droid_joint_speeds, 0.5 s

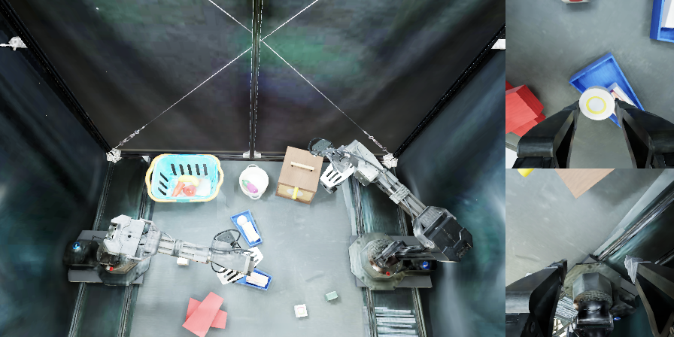R joints -49 -13 10 0 94 0, 208 -282 253, -2 -3 -100, 67 -75 1, 61. L joints -8 23 -6 6 79 -136, -54 37 103, 11 9 -99, 57 -82 -1, 37. Camera -222 7 1252, 43 -1 -90, 1 -100 2

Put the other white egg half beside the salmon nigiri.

[0.00, 0.00, 0.00, 0.00, 0.00, 0.00, 0.00, 0.00, 0.03, 0.05, 0.00, -0.08, -0.01, 0.52]
